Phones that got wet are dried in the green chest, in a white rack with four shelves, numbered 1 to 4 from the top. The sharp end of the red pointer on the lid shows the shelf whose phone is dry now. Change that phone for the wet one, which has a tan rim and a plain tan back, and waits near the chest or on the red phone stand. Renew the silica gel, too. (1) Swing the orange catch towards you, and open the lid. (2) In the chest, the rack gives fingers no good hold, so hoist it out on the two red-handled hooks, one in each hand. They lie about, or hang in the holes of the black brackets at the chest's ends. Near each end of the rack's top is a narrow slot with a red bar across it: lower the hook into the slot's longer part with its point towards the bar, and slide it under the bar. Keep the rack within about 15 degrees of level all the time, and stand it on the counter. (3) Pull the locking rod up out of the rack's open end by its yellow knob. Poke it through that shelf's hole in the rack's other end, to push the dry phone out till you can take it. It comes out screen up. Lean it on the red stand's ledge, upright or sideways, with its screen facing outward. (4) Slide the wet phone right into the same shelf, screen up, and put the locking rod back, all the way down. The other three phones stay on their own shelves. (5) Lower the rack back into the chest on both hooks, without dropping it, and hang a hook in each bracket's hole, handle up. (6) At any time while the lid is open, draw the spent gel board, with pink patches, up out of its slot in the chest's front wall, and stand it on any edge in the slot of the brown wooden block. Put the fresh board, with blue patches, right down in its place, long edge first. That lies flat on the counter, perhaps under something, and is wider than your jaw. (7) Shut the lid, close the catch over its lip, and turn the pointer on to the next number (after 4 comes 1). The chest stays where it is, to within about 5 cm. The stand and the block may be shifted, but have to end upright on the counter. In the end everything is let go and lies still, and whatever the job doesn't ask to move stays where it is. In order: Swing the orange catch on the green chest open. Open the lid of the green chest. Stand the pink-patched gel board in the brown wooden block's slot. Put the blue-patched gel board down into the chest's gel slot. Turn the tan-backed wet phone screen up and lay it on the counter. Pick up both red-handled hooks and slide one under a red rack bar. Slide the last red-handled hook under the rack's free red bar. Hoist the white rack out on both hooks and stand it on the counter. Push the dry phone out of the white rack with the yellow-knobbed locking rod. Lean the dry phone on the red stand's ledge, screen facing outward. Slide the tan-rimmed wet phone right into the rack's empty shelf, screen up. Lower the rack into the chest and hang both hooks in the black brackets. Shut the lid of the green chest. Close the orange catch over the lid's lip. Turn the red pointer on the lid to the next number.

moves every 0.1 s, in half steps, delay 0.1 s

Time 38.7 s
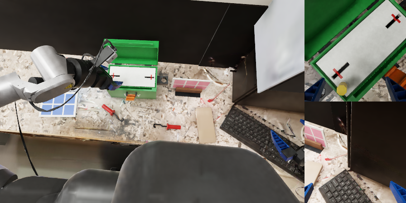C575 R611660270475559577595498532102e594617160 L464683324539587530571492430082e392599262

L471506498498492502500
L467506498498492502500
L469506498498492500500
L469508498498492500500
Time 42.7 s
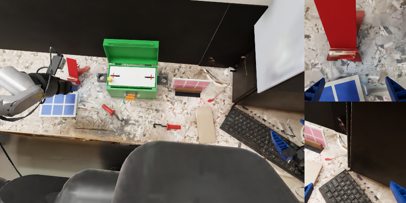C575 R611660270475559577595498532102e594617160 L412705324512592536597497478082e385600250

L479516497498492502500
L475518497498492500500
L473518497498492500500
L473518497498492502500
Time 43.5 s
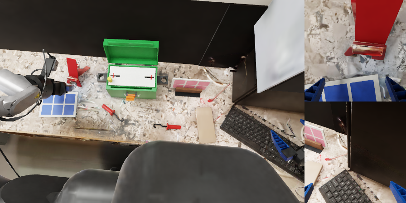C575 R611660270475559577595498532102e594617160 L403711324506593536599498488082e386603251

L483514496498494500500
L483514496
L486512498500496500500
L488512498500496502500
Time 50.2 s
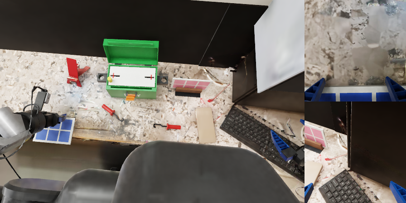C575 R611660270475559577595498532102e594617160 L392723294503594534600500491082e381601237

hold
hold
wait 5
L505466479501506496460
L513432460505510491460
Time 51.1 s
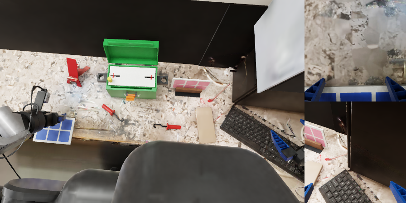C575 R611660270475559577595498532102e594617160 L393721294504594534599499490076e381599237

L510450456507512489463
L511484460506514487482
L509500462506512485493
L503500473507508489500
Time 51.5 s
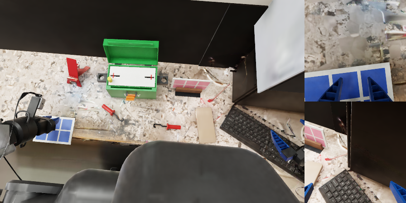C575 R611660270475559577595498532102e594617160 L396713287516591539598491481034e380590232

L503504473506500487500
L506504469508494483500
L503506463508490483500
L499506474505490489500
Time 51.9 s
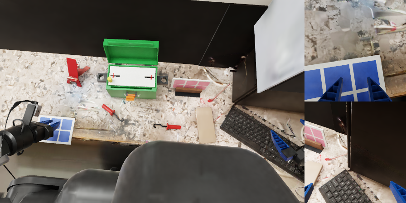C575 R611660270475559577595498532102e594617160 L398713283526586544596482479033e379592226

L499506476506484487500e499510480
L501502476510476481500e500514472
L496508472502480486500
L497506474502480488500
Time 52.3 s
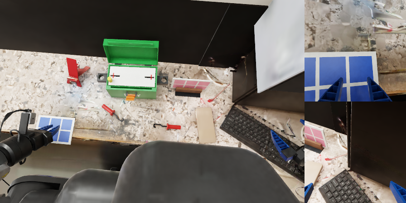C575 R611660270475559577595498532102e594617160 L398714278529581551596473489033e379595220

L499502478506472483500
L496506468506466481500
L494506472506466481500
L495506474506466483500
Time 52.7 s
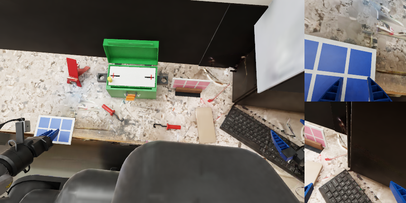C575 R611660270475559577595498532102e594617160 L398714274527575560592461507033e380598213

L495506476506466483500
L495504476508466483500
L495506478508466483500
L493506479508464485500
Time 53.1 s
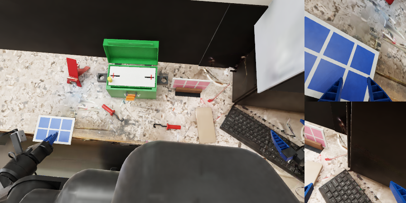C575 R611660270475559577595498532102e594617160 L397715270521569570583450525033e382603204

L493506481508464485500
L493506479510466485500
L493506481512466486500
L493510481511464489500
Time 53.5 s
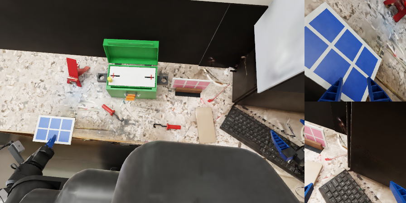C575 R611660270475559577595498532102e594617160 L396716267510562578569439540033e387609194

L494510483513464488500
L492508485515464488500
L492510485513466490500
L492510487515466490500
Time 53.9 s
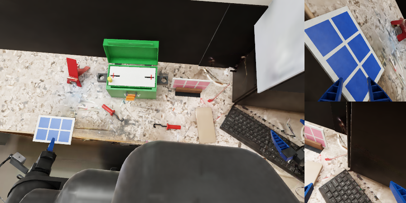C575 R611660270475559577595498532102e594617160 L395718264494554584552430549033e395617185

L491508489517464492500
L492510489515464492500
L495510491515466494500
L494506497510480497500
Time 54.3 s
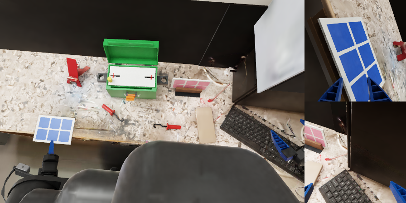C575 R611660270475559577595498532102e594617160 L393719261476546586535422551033e404625180

L496506497510482497500
L491506495512478496500
L497510492512478496500
L495508495510478497500
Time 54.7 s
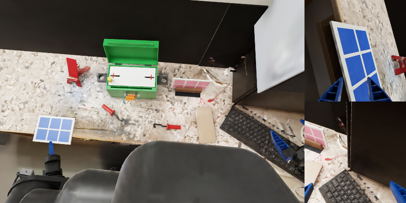C575 R611660270475559577595498532102e594617160 L392721261465540585526417549033e411631178

L495506495510478497500
L495506495512478496500
L495506495508486499500
L496506497508486499500
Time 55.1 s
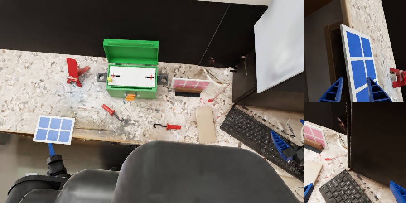C575 R611660270475559577595498532102e594617160 L391722260454535582517413546033e418637178

L495504495510480497500
L497506494510478497500
L495506495508484497500
L495506495508484497500
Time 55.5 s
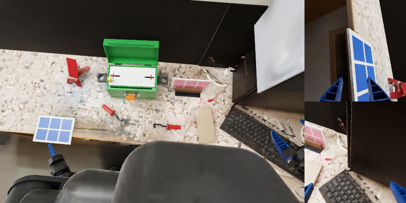C575 R611660270475559577595498532102e594617160 L391723259445531578510410543033e423641179

L495506495510482499500
L497506494510480497500
L497506496508484497500
L497502496504492499500
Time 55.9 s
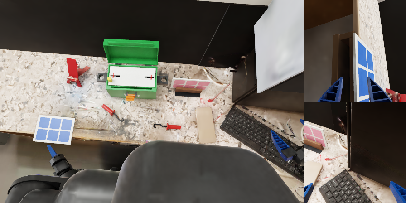C575 R611660270475559577595498532102e594617160 L390724258437527572504407538033e428644181

hold
hold
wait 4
L501504510
L503508522
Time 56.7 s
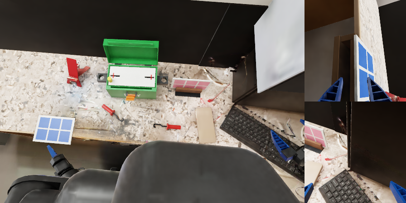C575 R611660270475559577595498532102e594617160 L390724258435526571503407537033e429646182

L504510532
L504510532
L504510530
L504510528e491512525
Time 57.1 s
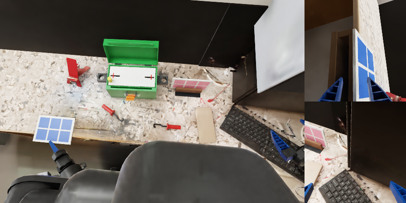C575 R611660270475559577595498532102e594617160 L390726263435526571503407537033e429648185

L503508522e487510524
L505484520500500500494
L504464514500500500494
L501460508500500500493
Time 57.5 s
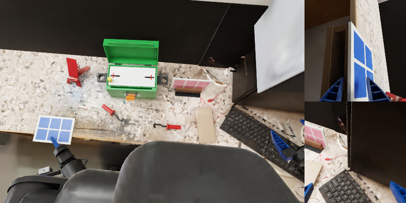C575 R611660270475559577595498532102e594617160 L391725267434526571503407537029e428649187

L496468503500500500495
L498470502500500500494
L499470504
L498482502500500500478e483488494
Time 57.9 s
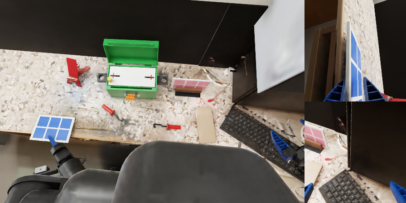C575 R611660270475559577595498532102e594617160 L391718268434526571503407537022e427646183

L498494500500500500480e484494502
L502500502500502500492
L504502503
L502502502
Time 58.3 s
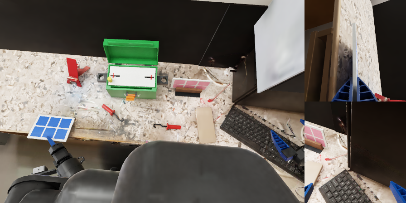C575 R611660270475559577595498532102e594617160 L390716268434526571503407537005e425644182

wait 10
L517466522503506506496
L530430544504510514496
L540420545511514523496
L547434534514518528496
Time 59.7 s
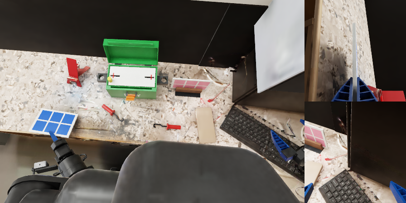C575 R611660270475559577595498532102e594617160 L396709274437521575511407535005e425644182

L555446531512520531496
L555444531514520532496
L555444531514520532496
L555446531514520530496
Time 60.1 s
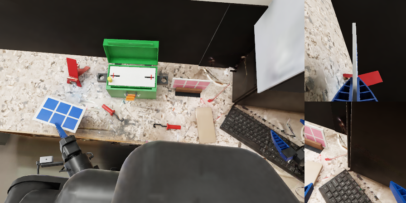C575 R611660270475559577595498532102e594617160 L407698281447501585536410524005e425646184

L555444533514520530496
L555444531514522532496
L554446529512522531496
L552448527508522531496
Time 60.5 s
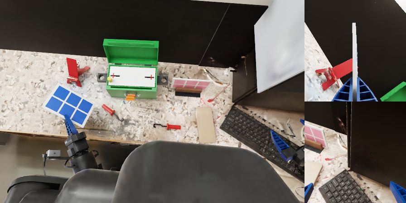C575 R611660270475559577595498532102e594617160 L420688287464485592558419509005e423647188

L550450528506524529496
L550452526504526530496
L547454522502526530496
L545456520500526528496
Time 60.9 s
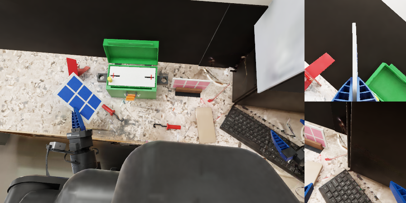C575 R611660270475559577595498532102e594617160 L431680293486478596574433496005e417645190

L543458517498524529496
L543460517496524529496
L540462515495526527496
L538460515495526527496
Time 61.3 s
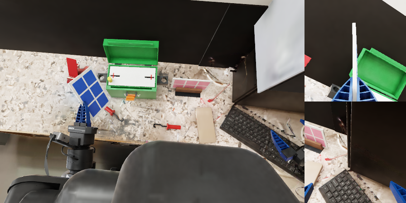C575 R611660270475559577595498532102e594617160 L441674296509482598584449483005e408639190

L536462515494524529496
L536462515493524527496
L536462515491524527496
L536462515491524527496
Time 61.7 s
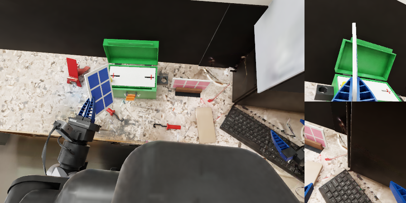C575 R611660270475559577595498532102e594617160 L450668299530493595588465469005e399631192

L536460515493524527496
L537460517493524527496
L537460517493526525496
L537460517493526525496e481480513
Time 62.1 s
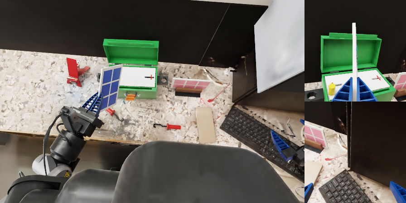C575 R611660270475559577595498532102e594617160 L459663302548509588587479455005e393624194

L530466516497522523496
L524468515498518518496
L520474516498516516496
L510474515503508508496
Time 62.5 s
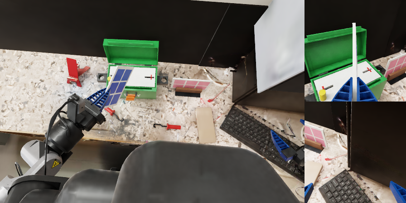C575 R611660270475559577595498532102e594617160 L466660303559523577581490442005e391622196

L512476517501510510496
L520480516498518516496
L519472520502518514496
L518478518500522516496
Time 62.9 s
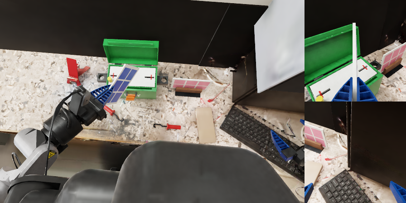C575 R611660270475559577595498532102e594617160 L469658305564531570575495434005e391624200

L522484517497526521496
L514484516500518514496e479482557
L514486518502520512496
L518494518498526516496
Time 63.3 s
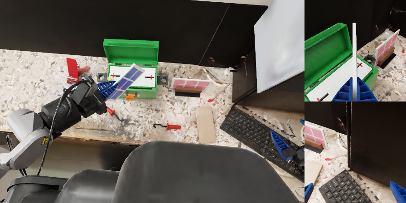C575 R611660270475559577595498532102e594617160 L473657307570541558564500423005e385620214

L519494522497532521496
L519496520497532521496
L511494519502518512496
L510496517501518508496
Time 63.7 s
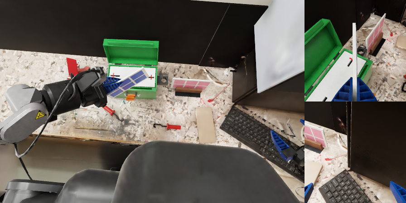C575 R611660270475559577595498532102e594617160 L476658310574553541546504411005e383613231

L510504513497524508496
L509498519499520508496
L510498517499518506496
L510500515499518506496
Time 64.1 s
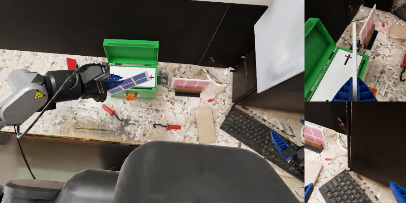C575 R611660270475559577595498532102e594617160 L477661311575560528532504405005e385614239

L508500517501516506496
L508498515501514506496
L510498513501514504496
L510498513501514504496
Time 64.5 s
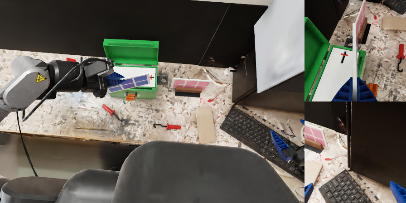C575 R611660270475559577595498532102e594617160 L478663313574565518520504402005e388615247

L508498511501512504496
L508496513500510502496
L508498511500510502496
L508498511500510502496
